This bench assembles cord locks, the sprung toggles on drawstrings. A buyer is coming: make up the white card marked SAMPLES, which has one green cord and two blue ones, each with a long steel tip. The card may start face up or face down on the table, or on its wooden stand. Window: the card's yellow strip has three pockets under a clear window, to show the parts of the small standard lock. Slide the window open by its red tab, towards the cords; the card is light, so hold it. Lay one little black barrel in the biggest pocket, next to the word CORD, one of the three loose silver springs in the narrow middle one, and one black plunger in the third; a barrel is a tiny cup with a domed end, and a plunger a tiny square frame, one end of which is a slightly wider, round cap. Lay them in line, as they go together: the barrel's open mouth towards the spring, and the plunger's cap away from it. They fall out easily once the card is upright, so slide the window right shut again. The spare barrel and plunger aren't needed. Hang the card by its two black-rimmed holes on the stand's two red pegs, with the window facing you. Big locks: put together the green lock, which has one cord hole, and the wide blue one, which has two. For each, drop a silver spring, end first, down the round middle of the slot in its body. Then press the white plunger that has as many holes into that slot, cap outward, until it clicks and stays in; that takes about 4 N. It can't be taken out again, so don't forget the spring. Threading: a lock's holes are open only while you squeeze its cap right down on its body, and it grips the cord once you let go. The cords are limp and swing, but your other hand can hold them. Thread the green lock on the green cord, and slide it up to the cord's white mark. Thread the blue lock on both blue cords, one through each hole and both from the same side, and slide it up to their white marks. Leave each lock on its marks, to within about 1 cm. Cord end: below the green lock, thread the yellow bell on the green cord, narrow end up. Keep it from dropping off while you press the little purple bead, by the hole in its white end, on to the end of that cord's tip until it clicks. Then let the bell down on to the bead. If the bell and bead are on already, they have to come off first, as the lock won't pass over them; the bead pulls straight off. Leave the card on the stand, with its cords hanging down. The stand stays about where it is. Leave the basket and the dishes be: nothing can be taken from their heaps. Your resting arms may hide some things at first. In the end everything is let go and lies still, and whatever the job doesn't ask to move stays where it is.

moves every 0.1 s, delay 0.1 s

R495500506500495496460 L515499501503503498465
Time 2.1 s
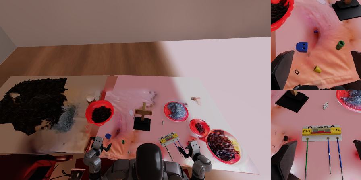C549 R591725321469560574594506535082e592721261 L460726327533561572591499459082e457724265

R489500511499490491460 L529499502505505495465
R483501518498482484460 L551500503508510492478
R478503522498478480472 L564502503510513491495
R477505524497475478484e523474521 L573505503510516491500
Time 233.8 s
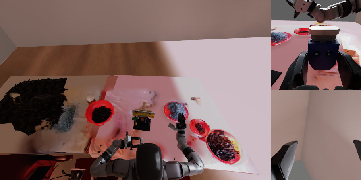C549 R596697368511443582494418443081e601711288 L523728325600502510510503401037e451721284

R531500506486500532500
R519507504486497532500e502500490
R511513503486496531500e500503490
R501520501486494530500
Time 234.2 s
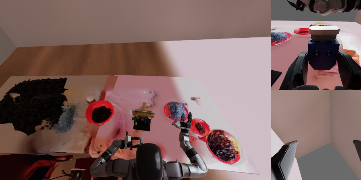C549 R604703370527469591529413462081e602710285 L523728325600502510510503401037e451721284

R495524501486493529500
R489531498485493530500
R485534496484492530500
R480537493484492529500
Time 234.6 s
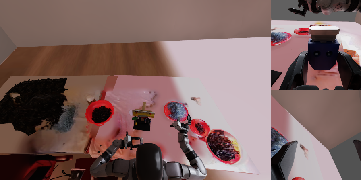C549 R599715369524498597563424483081e601712281 L523728325600502510510503401037e451721284

R478539491484492529500
R473539488485492530500
R471538485485493530500
R467536482485493530500
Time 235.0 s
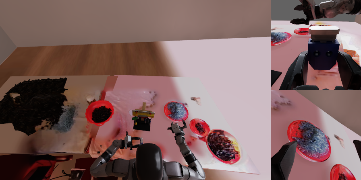C549 R589731365510524597587452503081e599716278 L523728325600502510510503401037e451721284

R465534481486493530500
R462532479486493531500
R460529477487493531500
R458523476488494532500
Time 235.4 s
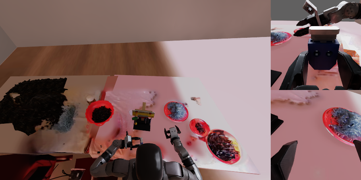C549 R575744357489541590598489517081e595721273 L523728325600502510510503401037e451721284

R457520475489494533500
R454515474489494534500
R455511475490495534500
R455505475491496534500
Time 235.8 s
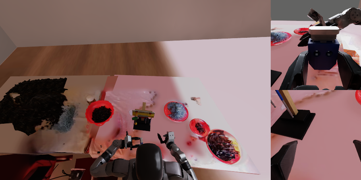C549 R559750349466544583593531521081e590725268 L523728325600502510510503401037e452721284

R455501475491497535500
R457495477492498535500 L494513498501497498490
R457491478493498536500 L489525496502495496490
R460486480494499536500 L489540504506489491490
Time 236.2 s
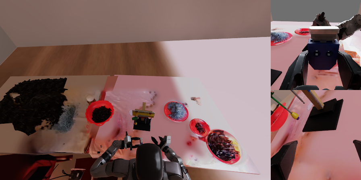C549 R544749341448533579571568518081e583728262 L521731325599499514514502401037e455724282

R463482481495501536500 L493547511509485487490
R467479484496502535500 L510528525508485487490
R470477486497502534500 L524506533507487491490
R476479489498501527500 L527491528505492494490
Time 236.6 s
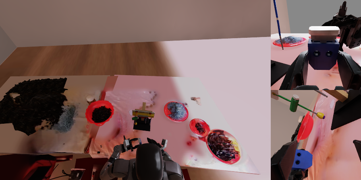C549 R533742336441512580538592514081e576730257 L524739334593480530532508406037e466734281

R481484491498501521500 L522491520502495496490
R488491494498500512500 L512497508
R493495496499499507500 L508501501
R495498496499499503500 L505503498
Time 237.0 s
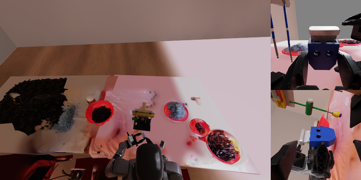C549 R529738335441503580522597512081e572731255 L528736340591476535538509408037e470737285

R495499496 L504502497
R495500496 L504501497
R496500496 L504500497
R496500496 L504500497
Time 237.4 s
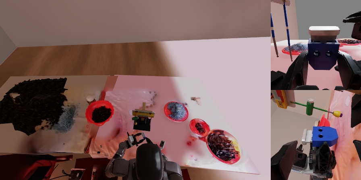C549 R529738335441503581522597512081e572731255 L529737340591476535538509408037e471737285

R496499497 L504500497
R496499497 L504501497
R495499497 L504501497
R495499496 L503500497
R495500496 L503500498
R496499497 L503500498
R496499497 L503500498
R496499496 L503500498
R495499496 L503500498
R495499497 L503500498
R495499497 L503500498
R496499496 L502500498
R496499496 L502500498
R496499497 L502500499
R495499497
R495499497
R495499496
R496499496
R496499497
R496499497
R495499497
R495499496
R491498502
R487497508
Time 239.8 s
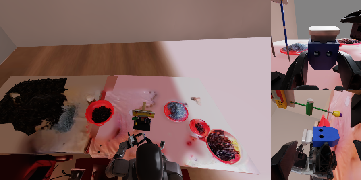C549 R529738335441503581522597512081e571732257 L529737339591476534537509407037e471737285

R483498512
R482501513
R485502509
R489502505
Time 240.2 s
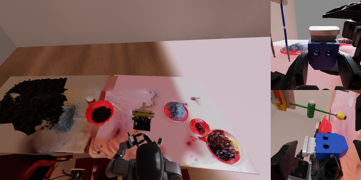C549 R525737341441502581521597513081e569734261 L529737339591476534537509407037e471737285

R492502500
R494500498
R494500497
R494499497
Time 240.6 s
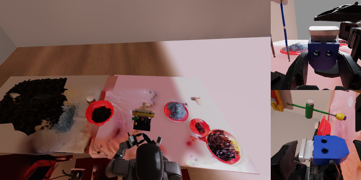C549 R524738342441503581521597512081e568735262 L529737339591476534537509407037e471737285

R494499497
R495499497
R495499497
R495499497
R495499497
R495499497
R495499497
R495499497
R497500498
R498499499
R499499499
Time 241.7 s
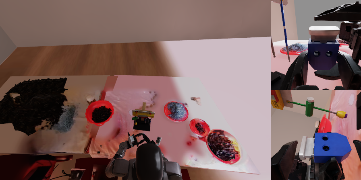C549 R523738341440503580521597512081e568735262 L529737339591476534537509407037e471737285

hold
R500499499500500500460
R500499499500500500460
R499500499500500500470
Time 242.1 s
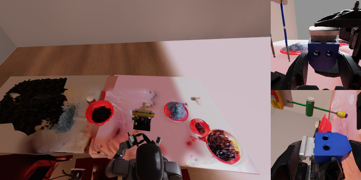C549 R523738341441504580521597511052e568735262 L530736339591475534537510407037e471737285

R499499499500500501485
R498498499500499501489
R498498499500499501489
R498498499500499501489
R498498499
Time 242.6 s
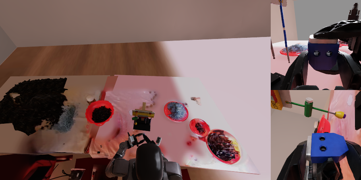C549 R524738341441505581522597510049e568735262 L530736339591475533537509407037e471737285

R498498499
R498498499
R498498499
R498497499
R498497499
R498497499
R498497499
R499497499
R499497499
R499497499
R499497500
R499497499
R499497499 L499500500500500500521
R499497500 L499500500500500500521
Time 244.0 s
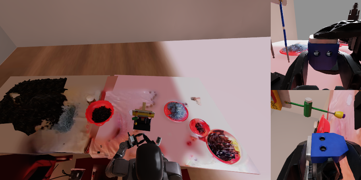C549 R523738341440504580521597511049e568735262 L530737340591476534537508407043e471737285

L500498498501501500514
R501503501 L501497498
R501503501 L501497498
R501503501 L501496498
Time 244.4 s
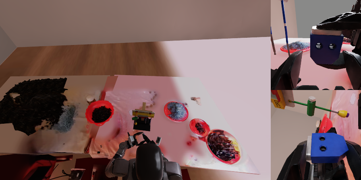C549 R523737341440503580520597512049e568735262 L529738340591478535537508407057e470737285

R501503501 L501496498
R501503501 L501496498
R501503501 L501496498
R501503500 L496497496
R501502500 L491499495
L484502493
L480503493
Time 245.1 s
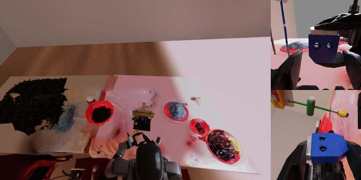C549 R523737341440503580520597512049e568735262 L527738338591477533536509407057e470737284

L481502494
L485501496
L492500498
L496499499
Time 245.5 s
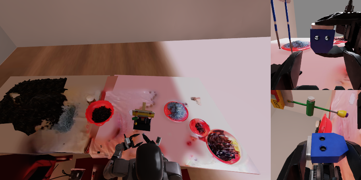C549 R523737341440503580520597511049e569735262 L522740337591477533536509407057e468736283

R513507500504502494490 L498499499
R527514500508503488490 L498499500
R542522502514503479490 L499498500
R550526505518503475490
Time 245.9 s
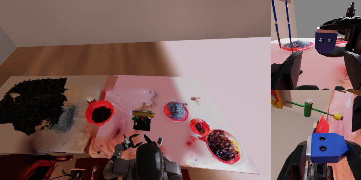C549 R530741340441503581531593518049e572734261 L522740336591477534536509407057e468736283

R549526509520501472490 L499498500
R545525511520499471490
R535521516520496470490
R529520518520495470490
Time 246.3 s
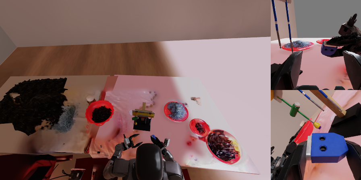C549 R544750344441503581557572539049e578732265 L522740336591477533536509407057e468736283

R520518523519493470490
R514517526518491470490
R505515530516488470490
R497515532513487470490
